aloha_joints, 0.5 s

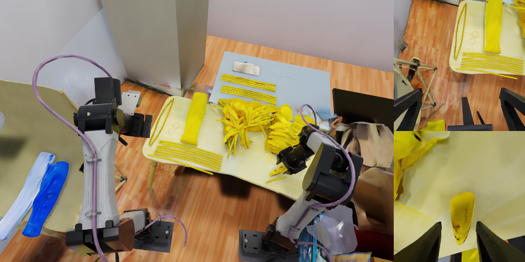R joints -19 111 67 -52 -9 37, 302 -304 29, -4 18 -98, -83 -55 -7, 41. L joints 12 73 90 -78 7 12, 274 267 316, 49 -2 -87, -4 -100 0, 90. Camera -84 42 919, 51 3 -86, 10 -100 2
[0.207, 1.281, 1.572, -1.368, 0.118, 0.211, 1.00, -0.324, 1.937, 1.174, -0.906, -0.156, 0.644, 0.46]

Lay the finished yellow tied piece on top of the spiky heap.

[0.207, 1.281, 1.572, -1.368, 0.118, 0.211, 1.00, -0.321, 1.974, 1.169, -0.879, -0.157, 0.649, 0.46]
